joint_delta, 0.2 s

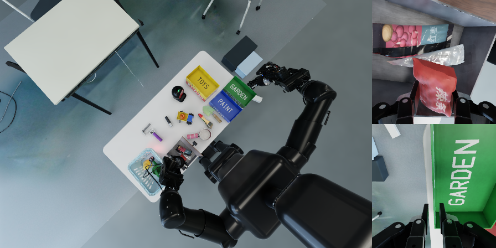R joints 78 -63 -52 58 -69 16 27, 326 -560 103, 34 0 -94, -1 100 0, 18. L joints -102 19 57 -86 -92 22 33, 284 210 96, -20 -10 -98, -93 -29 22, 41. Camera 385 66 1047, 7 -7 -100, -71 -71 0

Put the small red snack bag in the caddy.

R502500501503501500498502 L501500500501500500500497
